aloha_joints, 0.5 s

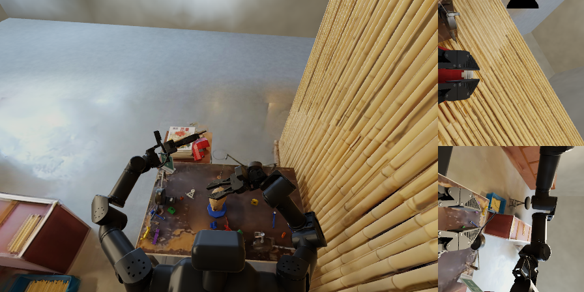R joints -46 -35 25 -126 -36 59 65, 382 44 380, -10 88 -46, 98 15 8, 33. L joints -74 49 -59 -68 128 40 -21, 663 135 453, 50 -86 7, -47 -21 86, 17. Camera -99 -3 1261, 66 1 -75, 5 -100 2
[-1.288, 0.854, -1.031, -1.182, 2.234, 0.692, -0.371, 0.16, -0.810, -0.609, 0.439, -2.202, -0.633, 1.027, 1.129, 0.30]

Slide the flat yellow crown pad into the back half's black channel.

[-1.288, 0.854, -1.031, -1.182, 2.233, 0.691, -0.372, 0.00, -0.983, -0.652, 0.662, -2.104, -0.520, 1.103, 1.231, 0.30]
